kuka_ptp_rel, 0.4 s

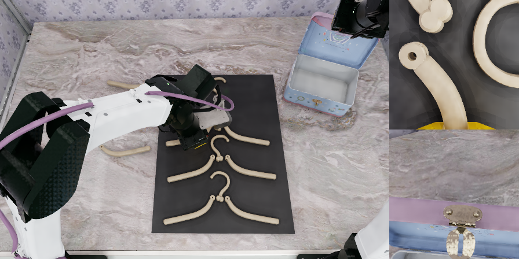R joints -2 111 103 -43 10 12, 515 -349 209, 61 -20 -77, -30 -95 1, 31. L joints -41 117 80 -38 6 27, 316 7 26, 11 -25 -96, -93 -37 -2, 12. Camera 1 -1 704, 44 2 -90, 0 -100 -2

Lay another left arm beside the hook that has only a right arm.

R: PTP_REL {A1 -0.30, A2 1.87, A3 0.17, A4 1.38, A5 0.78, A6 0.79}
R: GRIP(30.9)
L: PTP_REL {A1 0.07, A2 -0.88, A3 0.21, A4 -0.26, A5 0.21, A6 0.23}
L: GRIP(31.3)
